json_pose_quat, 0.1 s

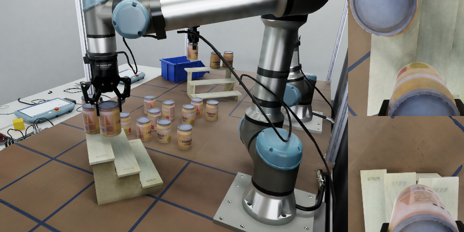R 606 -395 309, 0 0 -100, 67 -74 0, 64. L 473 489 273, 0 0 -100, -59 -81 0, 64. Camera -47 1052 593, 43 -80 -41, -88 -47 0
{"right": {"position": [0.606, -0.395, 0.309], "rotation": [0.001, 0.934, 0.357, 0.002], "gripper": 0.064}, "left": {"position": [0.473, 0.489, 0.273], "rotation": [0.001, -0.951, 0.309, -0.001], "gripper": 0.064}}

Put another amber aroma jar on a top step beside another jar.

{"right": {"rotation": [0.000, 0.934, 0.357, 0.001], "gripper": 0.024}, "left": {"position": [0.466, 0.511, 0.269], "rotation": [0.001, -0.951, 0.310, -0.001], "gripper": 0.024}}
